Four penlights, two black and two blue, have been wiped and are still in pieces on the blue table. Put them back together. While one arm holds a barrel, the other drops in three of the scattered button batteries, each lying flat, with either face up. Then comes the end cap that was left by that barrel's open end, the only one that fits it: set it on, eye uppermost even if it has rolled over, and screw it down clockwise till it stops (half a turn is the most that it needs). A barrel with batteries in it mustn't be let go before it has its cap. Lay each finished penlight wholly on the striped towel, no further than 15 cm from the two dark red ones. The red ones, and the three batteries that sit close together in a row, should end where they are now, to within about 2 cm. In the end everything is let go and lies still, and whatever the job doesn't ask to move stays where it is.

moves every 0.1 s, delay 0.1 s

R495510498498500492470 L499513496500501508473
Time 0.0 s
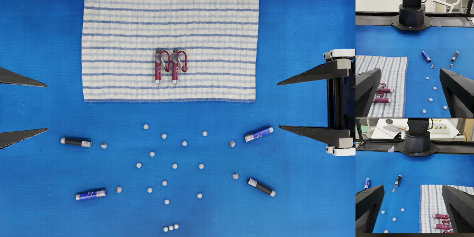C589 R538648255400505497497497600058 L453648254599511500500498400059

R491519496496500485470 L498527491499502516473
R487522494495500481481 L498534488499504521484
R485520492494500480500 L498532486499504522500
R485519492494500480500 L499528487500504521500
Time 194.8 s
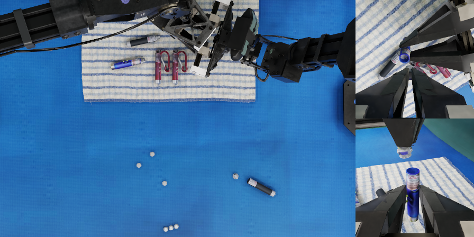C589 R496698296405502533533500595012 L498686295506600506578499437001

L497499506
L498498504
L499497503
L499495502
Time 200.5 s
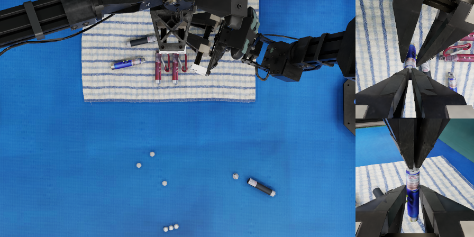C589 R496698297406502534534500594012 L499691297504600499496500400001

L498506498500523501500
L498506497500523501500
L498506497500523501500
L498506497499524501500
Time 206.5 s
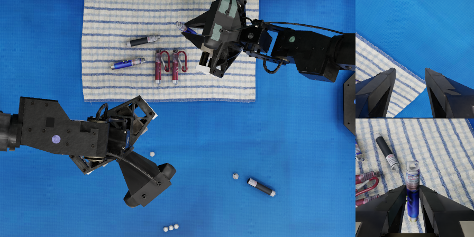C589 R504698293424559527530495595012 L473689242501600500425501434029

R500501496498498491490 L485504470500492500500
R501501496497498490490 L484505469500489500500
R502502496496499488490 L481507462500487500500
R500500496497499491490 L485505470500492501500
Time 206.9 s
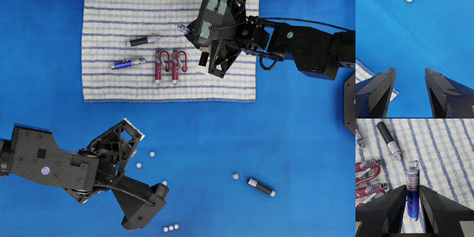C589 R505699292432570523528495596012 L469691231501600500434501425029

R501502496497498488490 L491502484500489501500
R502503495496498484490 L497499496500483500500
R503504494494497481490 L498500499500479500500
R504506494494498479490 L497500499500478501500
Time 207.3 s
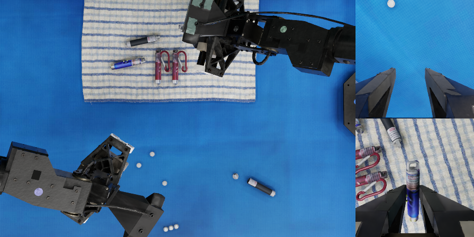C589 R507699292444581520526495596012 L467692225501600500448500415029

R504510494493498478490 L497500499500479501500
R505511495493497478490 L497500499500479501500
R504511493493497478490 L498500499500479501500
R504511494493497478490 L498500499500478501500
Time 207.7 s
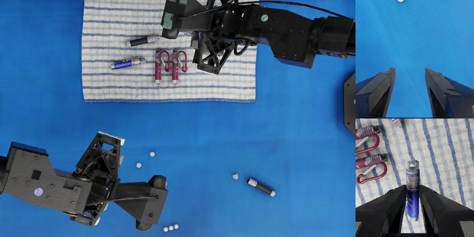C589 R509700291465593513523495597012 L466692225501600500472500404029

R504512494493497477490 L499500499500478501500
R503511494493497478490 L499500499500478501500
R503511495494497481490 L499500499500479501500
R503513495494497484490 L500500499500479501500
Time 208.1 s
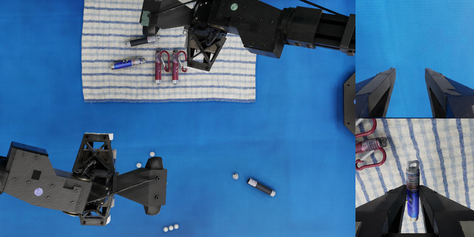C589 R511702291490599505521497598012 L466692225500600500499500400029

R502516495497497490490 L500500499499480501500
R501516495498498495490 L500500499500482501500
R500515496 L501500500500485501500
R498511496 L501500500500491500500
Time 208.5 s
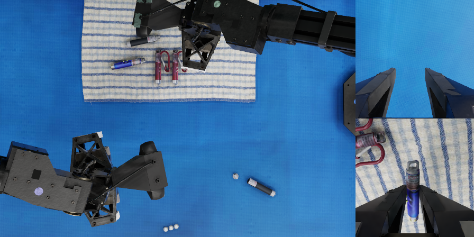C589 R512706290500600502520498598012 L466692225499600500522500403029

R500512496 L502500500500496500500
R501514496
R502515496
R502516496
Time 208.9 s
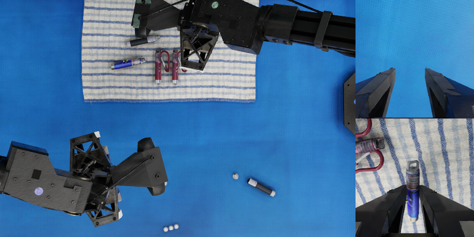C589 R511707290499600502520498598012 L466692225500600500526500404029

R503514496499499497490
R504512495499499497490
R504509495499499497490
R503508494
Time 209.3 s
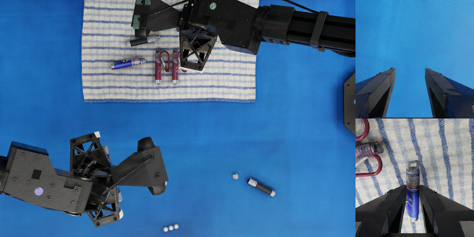C589 R511709290499600502520498598012 L466692225500600500528500404029

R503508495
R504508495
R503506495
R501503497
